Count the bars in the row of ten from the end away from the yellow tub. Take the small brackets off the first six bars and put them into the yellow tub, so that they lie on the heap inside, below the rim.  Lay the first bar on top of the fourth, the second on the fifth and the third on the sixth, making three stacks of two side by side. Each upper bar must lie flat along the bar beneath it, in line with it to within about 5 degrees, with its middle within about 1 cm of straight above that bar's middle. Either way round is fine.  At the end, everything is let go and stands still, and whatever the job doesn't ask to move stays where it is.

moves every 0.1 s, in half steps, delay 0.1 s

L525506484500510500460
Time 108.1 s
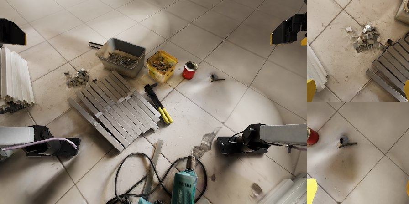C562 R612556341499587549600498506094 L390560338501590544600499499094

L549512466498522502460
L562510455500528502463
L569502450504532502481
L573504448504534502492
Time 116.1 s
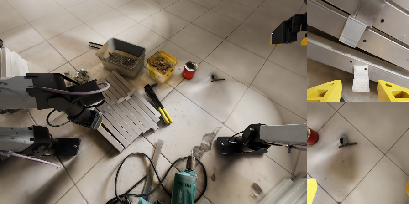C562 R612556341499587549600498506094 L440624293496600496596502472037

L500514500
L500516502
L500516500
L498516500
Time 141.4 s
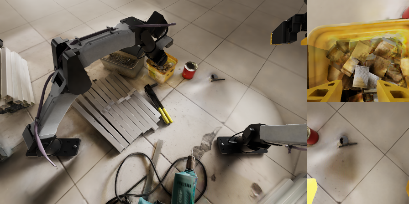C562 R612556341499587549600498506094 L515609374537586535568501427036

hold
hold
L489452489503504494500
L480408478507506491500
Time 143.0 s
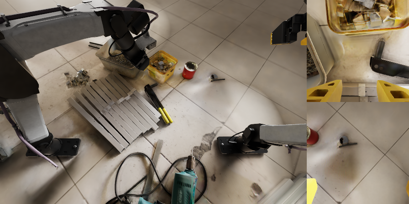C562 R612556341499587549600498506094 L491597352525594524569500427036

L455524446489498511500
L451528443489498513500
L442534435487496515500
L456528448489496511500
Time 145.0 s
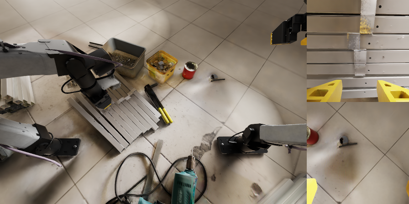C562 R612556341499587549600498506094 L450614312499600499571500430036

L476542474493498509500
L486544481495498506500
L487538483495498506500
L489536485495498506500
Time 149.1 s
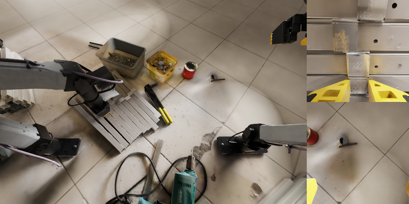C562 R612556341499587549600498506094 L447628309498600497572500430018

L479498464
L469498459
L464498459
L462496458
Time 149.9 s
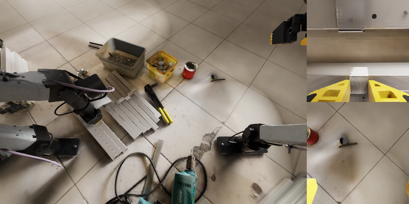C562 R612556341499587549600498506094 L441627300498600497572500431018

L534420529524502474500
L558406549528504474500
L573410565528504476500
L578416573528504478500
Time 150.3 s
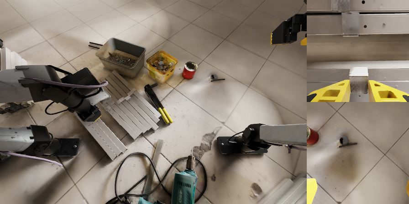C562 R612556341499587549600498506094 L445618302508599506571498430018

L568432572524504484500
L547446556519504488500
L549448561519504488500
L554450569519502488500
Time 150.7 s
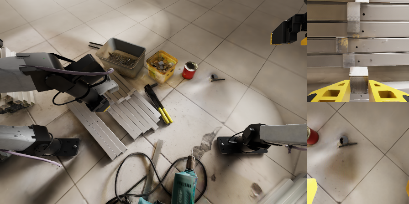C562 R612556341499587549600498506094 L454612310516598512570498429018

L567446580519502488500
L547452562517502489500
L546450566517502489500
L552448573517502487500
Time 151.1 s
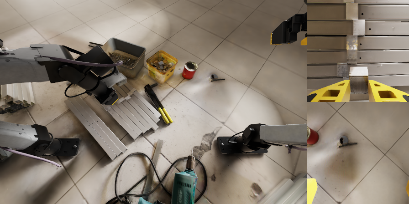C562 R612556341499587549600498506094 L462610317519597515569498428018

L565444584519502486500
L545450564517502489500
L545450564517502489500
L552446573517502489500
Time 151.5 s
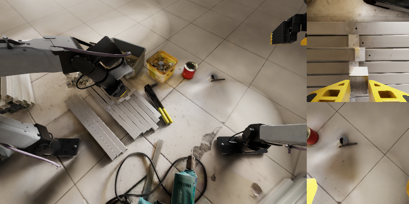C562 R612556341499587549600498506094 L470607325523596519568498427018

L563444584517502487500
L544450566517500489500
L545450564517502487500
L552446571517502487500
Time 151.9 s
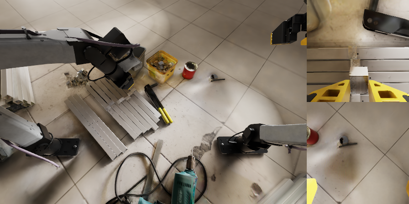C562 R612556341499587549600498506094 L478605333526594522568499426018

L563442584517502485500
L545450564515502487500
L545452562515502487500
L554452565515502487500
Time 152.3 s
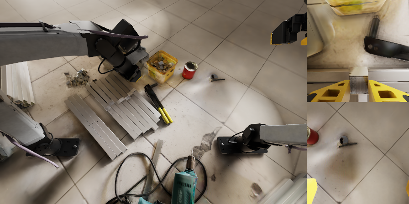C562 R612556341499587549600498506094 L486603342529592526567499426018

L567452578515502485500
L547458560513502489500
L547460558511502491500
L557460563511502491500
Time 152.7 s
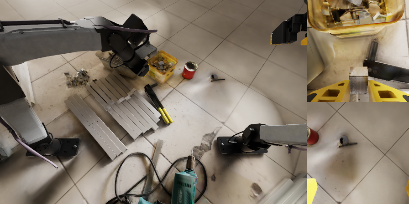C562 R612556341499587549600498506094 L495602349532590528566499425018

L568462572511502489500
L546470552509502493500
L546474550511502493500
L553474555511502491500
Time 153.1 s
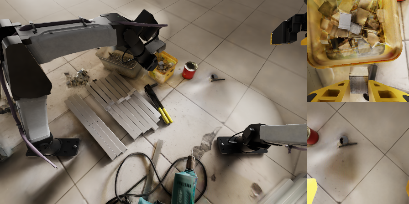C562 R612556341499587549600498506094 L504602357534589529566499425018

L563476560513502491500
L544480546509502493500
L531488537508502495500
L523488532508502495500
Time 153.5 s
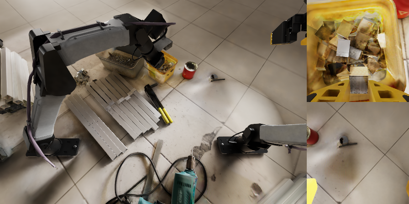C562 R612556341499587549600498506094 L512605364536588531566499425018

L521490530508502495500
L518492528508500495500
L514490525508500495500
L514482527508500495500
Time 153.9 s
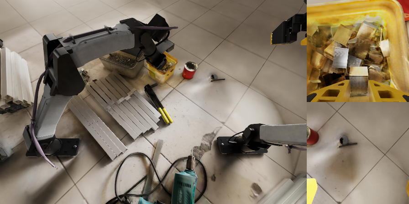C562 R612556341499587549600498506094 L515610366536588531566499425018

L514476527508500495500
L512476525508500495500
L510480523508500495500
L508482523508500495500
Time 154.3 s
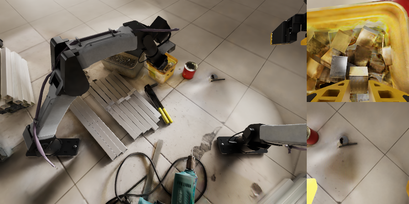C562 R612556341499587549600498506094 L517611368536588531566499425018

L508476523508500495500
L506470521508500495500
L504466520508500495500
L502464518508500495500
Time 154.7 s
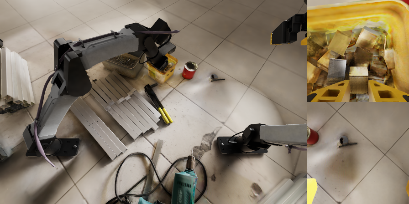C562 R612556341499587549600498506094 L517613368536588531566499425018

L503466516508500495500
L503468516507500495500
L503472514506500497500
L501478508
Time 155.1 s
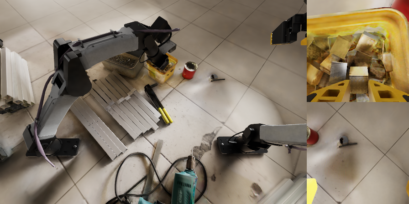C562 R612556341499587549600498506094 L518610369538587532566499425018

L498496504
L496506502
L496506502
L496504502
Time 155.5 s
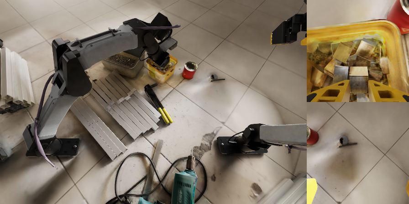C562 R612556341499587549600498506094 L519608370539586534565500424018

L498504500
hold
hold
hold
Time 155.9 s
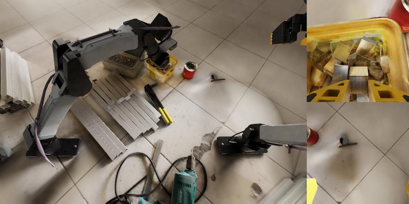C562 R612556341499587549600498506094 L519609369539586533565500424018

hold
L500498502500500500519
L500500502500500500519
L500498502500500498511
L500496502
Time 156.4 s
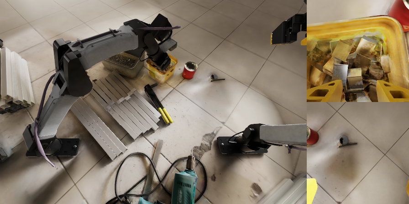C562 R612556341499587549600498506094 L519609369538586533565500424035

hold
hold
L489454493505498494500
L479410484509496491500
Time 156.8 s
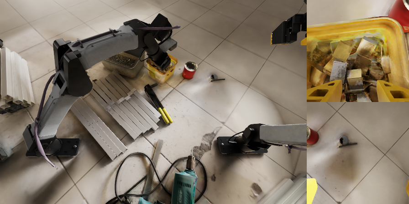C562 R612556341499587549600498506094 L519609370539586533565500424036

L455408464502496498500
L440404453498496502500
L431426446493496507500
L427458443489496509500
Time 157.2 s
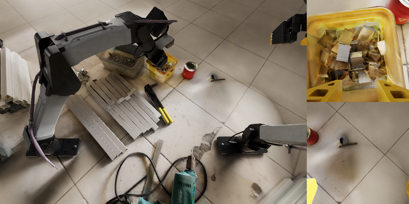C562 R612556341499587549600498506094 L512602365536588532565500424036

L423478443487494511500
L421482441487494513500
L442474455491496507500
L444472455493496505500
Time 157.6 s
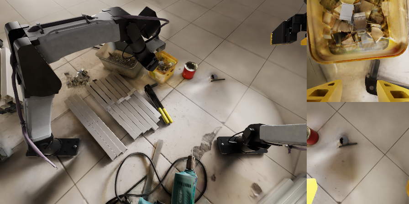C562 R612556341499587549600498506094 L501602356528593525566500425036

L436478448493496505500
L425486439489496509500
L442480453493496505500
L444484453493496505500
